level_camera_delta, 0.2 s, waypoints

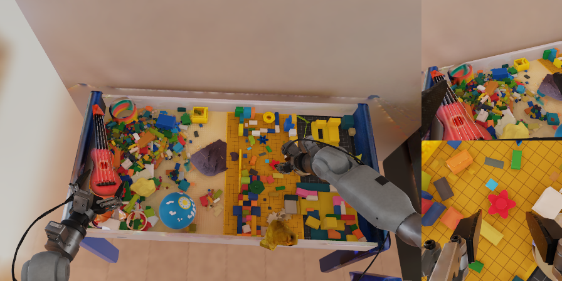R 272 1220 505, -25 90 35, 82 0 57, 48. L -271 983 369, 30 30 91, 95 0 -31, 100. Camera 1283, 2 90 44, 100 -2 0

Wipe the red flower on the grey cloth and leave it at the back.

R495528508499500499499
